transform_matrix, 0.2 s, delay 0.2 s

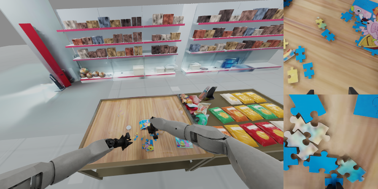R 597 -35 15, -2 4 -100, -15 99 4, 4. L 493 179 90, 32 -70 -64, -91 -42 1, 29. Base. Camera 154 60 926, 77 -1 -64, -4 -100 -4
right matrix: -0.989 -0.149 -0.022 0.597 -0.149 0.988 0.039 -0.035 0.016 0.042 -0.999 0.015; gripper: 0.004
left matrix: 0.275 -0.907 0.318 0.493 -0.581 -0.420 -0.697 0.179 0.767 0.007 -0.642 0.090; gripper: 0.029
base: 0.000 0.000 0.000

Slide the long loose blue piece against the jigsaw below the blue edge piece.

right matrix: -0.989 -0.147 -0.014 0.604 -0.147 0.989 0.033 -0.046 0.009 0.034 -0.999 0.015
left matrix: 0.275 -0.907 0.318 0.493 -0.580 -0.420 -0.698 0.179 0.767 0.007 -0.642 0.090; gripper: 0.030
